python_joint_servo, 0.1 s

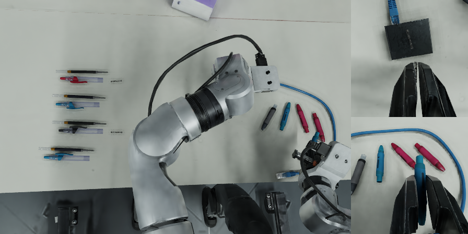R joints 5 -25 17 -56 64 42 -83, 225 -175 58, 75 -33 -57, -40 -92 1, 10. L joints -83 29 -64 16 -23 64 -56, 326 7 53, 6 -31 -95, -99 -16 -1, 4. Camera 133 212 701, 21 -13 -97, 3 -99 14
right.servo_j([0.096, -0.439, 0.293, -0.977, 1.123, 0.741, -1.441])
right.gripper.move(0.010)
left.servo_j([-1.454, 0.505, -1.118, 0.274, -0.398, 1.111, -0.975])
left.gripper.move(0.004)

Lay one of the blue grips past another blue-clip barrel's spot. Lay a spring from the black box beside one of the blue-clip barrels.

right.servo_j([0.020, -0.708, 0.502, -1.039, 1.197, 0.682, -1.278])
right.gripper.move(0.000)
left.servo_j([-1.375, 0.773, -1.118, 0.105, -0.403, 0.967, -1.053])
left.gripper.move(0.000)
